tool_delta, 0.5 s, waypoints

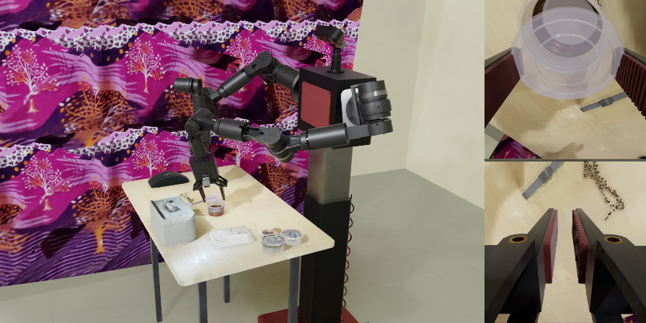R -181 742 1955, 0 100 0, -100 0 9, 12. L -114 817 1794, 19 92 33, -98 17 9, 72. Camera 880, 0 34 94, 100 0 0

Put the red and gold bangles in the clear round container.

R500500500500500500501 L510499510500500500497
